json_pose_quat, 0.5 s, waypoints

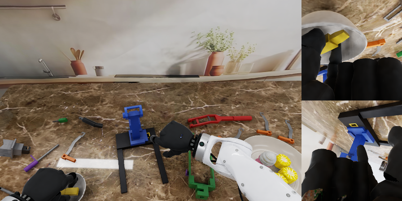R 469 -51 72, -3 50 -86, -72 -61 -33, 46, tips -8 -118 205, 7 -175 197, -25 -133 94, -8 -135 88, 8 -125 80. L 324 238 40, 2 -45 -89, 100 6 -1, 18, tips -4 136 197, 4 157 187, -23 131 94, -13 128 84, 4 124 76. Camera 160 -10 625, 69 0 -73, 0 -100 0
{"right": {"position": [0.469, -0.051, 0.072], "rotation": [0.235, -0.889, 0.376, 0.115], "gripper": 0.046, "thumb": [-0.008, -0.118, 0.205], "index": [0.007, -0.175, 0.197], "middle": [-0.025, -0.133, 0.094], "ring": [-0.008, -0.135, 0.088], "little": [0.008, -0.125, 0.080]}, "left": {"position": [0.324, 0.238, 0.040], "rotation": [0.164, 0.665, 0.711, -0.161], "gripper": 0.018, "thumb": [-0.004, 0.136, 0.197], "index": [0.004, 0.157, 0.187], "middle": [-0.023, 0.131, 0.094], "ring": [-0.013, 0.128, 0.084], "little": [0.004, 0.124, 0.076]}}

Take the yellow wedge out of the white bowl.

{"right": {"rotation": [0.234, -0.890, 0.375, 0.115]}, "left": {"position": [0.325, 0.193, 0.089], "rotation": [0.142, 0.759, 0.612, -0.169], "gripper": 0.000}}
